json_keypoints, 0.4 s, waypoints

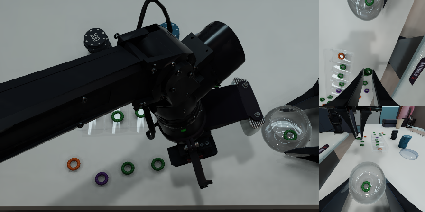R 291 -157 25, 1 94 -35, 100 -1 0, 74. L 250 -1 69, 1 -14 -99, -97 -24 2, 20. Camera 5 3 685, 45 6 -89, 0 -100 -7
{"right": {"points": [290.7, -268.8, 67.3, 244.6, -156.2, 24.9, 338.2, -156.8, 25.0]}, "left": {"points": [248.9, 15.7, 187.7, 230.8, -6.1, 69.4, 269.9, 3.7, 68.5]}}

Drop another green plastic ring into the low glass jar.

{"right": {"points": [290.7, -268.7, 67.4, 265.0, -156.3, 25.1, 317.7, -156.6, 25.2]}, "left": {"points": [260.4, -17.3, 181.3, 264.7, -92.4, 87.3, 284.3, -88.5, 87.2]}}
